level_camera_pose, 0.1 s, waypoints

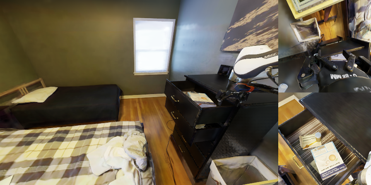R 565 346 494, 5 100 -1, -98 5 19, 88. Camera 333, 0 46 89, 100 0 0
R641587374505600499402505519088

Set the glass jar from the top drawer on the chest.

R637580385509600501408508538088
